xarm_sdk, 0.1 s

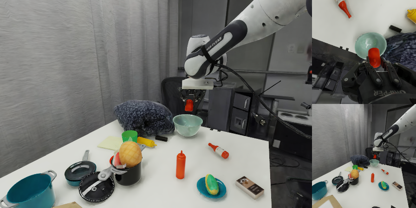R 680 -370 198, 17 -26 -95, 88 48 3, 40. Camera 368 447 487, 51 -80 -32, -84 -54 -1
arm.set_servo_cartesian([680.4, -370.4, 197.8, 178.4, 18.2, 118.3])
arm.set_gripper_position(390)

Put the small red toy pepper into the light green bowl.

arm.set_servo_cartesian([696.2, -400.4, 152.6, 180.0, 12.4, 102.0])
arm.set_gripper_position(6)
